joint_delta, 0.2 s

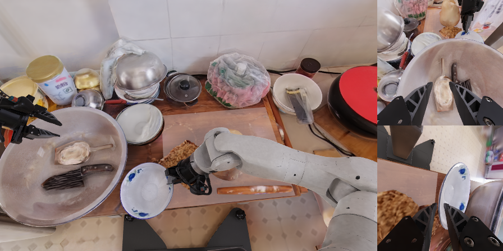R joints -33 -44 9 -112 -33 -32 45, 301 30 61, -8 59 -80, -11 80 59, 18. L joints 147 36 -119 -57 -64 -19 -81, 456 373 201, 0 -53 -85, -100 0 0, 36. Camera 95 -7 781, 50 -5 -87, -10 -100 0

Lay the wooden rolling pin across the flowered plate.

R501497500501502500502502 L500500500500500500500501
